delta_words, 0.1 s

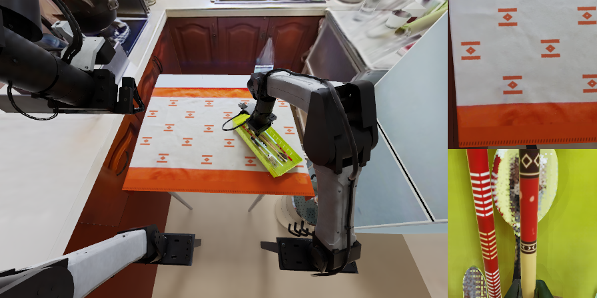R 131 537 381, 1 100 -2, 80 0 60, 8. L -237 248 252, 2 89 46, 100 -1 -4, 98. Camera 558, -2 87 49, 100 2 0

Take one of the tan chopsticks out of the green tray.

R up 3 close 8
